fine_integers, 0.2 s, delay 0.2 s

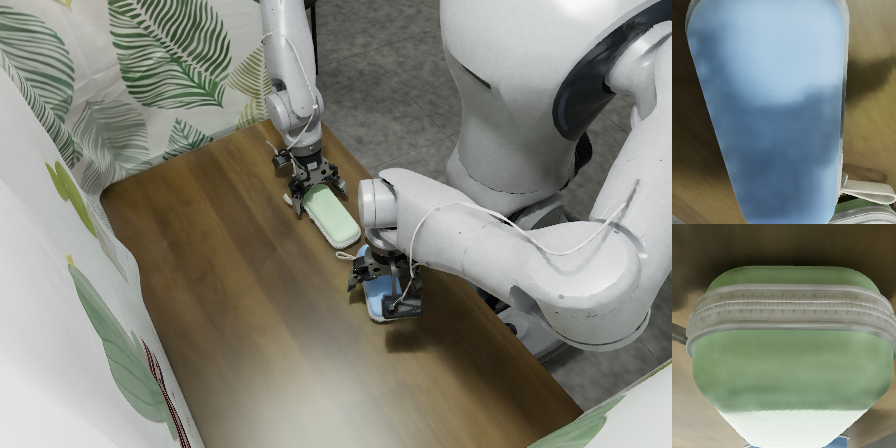R 299 -177 23, -1 33 -94, -100 -4 -1, 112. L 304 92 62, 3 9 -100, 90 -43 -1, 119. Camera 587 410 873, -28 -50 -82, -87 50 -1
29877,-17749,2324,-20814,19878,3484,11250,30414,9182,6156,-26052,-16441,-1102,11950

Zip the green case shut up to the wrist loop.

29677,-18855,1733,-20676,19975,3628,7142,32816,9190,7110,-27460,-14200,-1001,12060
